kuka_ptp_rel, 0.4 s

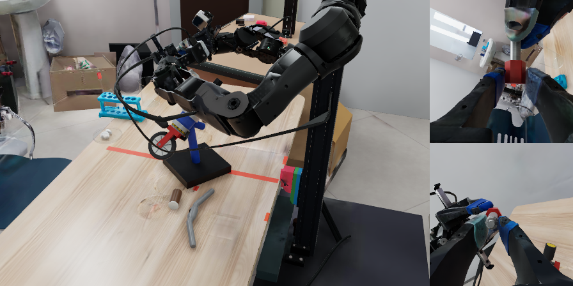R joints 15 12 -1 93 76 15 -43, 389 -34 335, 67 74 7, 50 -38 -78, 9. L joints -50 -34 52 74 16 -20 -35, 403 2 327, 38 -92 -9, -45 -10 -89, 19. Camera -55 1004 776, 27 -79 -55, -95 -32 0

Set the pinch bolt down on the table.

R: PTP_REL {A1 0.00, A2 0.00, A3 0.01, A4 0.00, A5 0.08, A6 -0.01, A7 0.00}
R: GRIP(24.1)
L: PTP_REL {A1 0.00, A2 0.04, A3 0.03, A4 -0.11, A5 -0.04, A6 0.04, A7 -0.11}
L: GRIP(0.0)
